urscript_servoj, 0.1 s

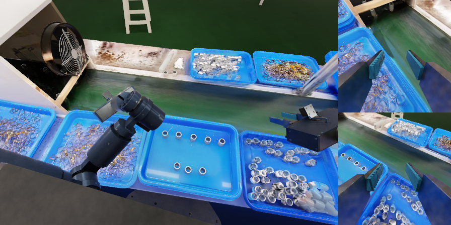R joints 151 -43 23 131 46 -69 -137, 499 -267 221, 57 43 -70, 60 -80 0, 43. L joints -92 -118 135 -101 71 118 -72, 473 361 105, 33 60 -73, 87 -49 -1, 41. Torso joints 542. Base. Head 14 57. Camera 152 21 672, 52 12 -85, 25 -97 1
servoj([2.6440, -0.7474, 0.4065, 2.2802, 0.8091, -1.2002, -2.3922]) # right
rq_move(135) # right
servoj([-1.6123, -2.0545, 2.3478, -1.7629, 1.2312, 2.0539, -1.2594]) # left
rq_move(141) # left
set_torso([0.542])
set_base([0.000, 0.000, 0.0000])
set_head([0.2508, 1.0007])

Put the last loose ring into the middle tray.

rq_move(136) # right
servoj([-1.6449, -2.0519, 2.3622, -1.7448, 1.1845, 2.0626, -1.2741]) # left
rq_move(138) # left
set_base([0.000, 0.000, -0.0003])
